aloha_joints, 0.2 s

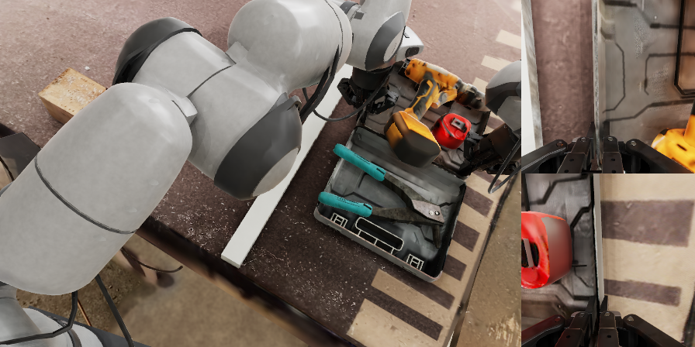R joints -14 39 0 -104 18 140 -17, 625 -377 18, 2 19 -98, -21 -96 -19, 9. L joints -29 60 5 -65 -19 124 -6, 672 -128 24, -7 -19 -98, -19 -96 20, 10. Camera 5 5 847, 48 5 -88, 29 -95 11
[-0.507, 1.045, 0.081, -1.129, -0.328, 2.160, -0.100, 0.12, -0.242, 0.678, -0.008, -1.818, 0.307, 2.442, -0.296, 0.10]

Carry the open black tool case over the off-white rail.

[-0.487, 1.088, 0.064, -1.074, -0.335, 2.177, -0.085, 0.00, -0.269, 0.697, 0.013, -1.791, 0.343, 2.434, -0.334, 0.00]
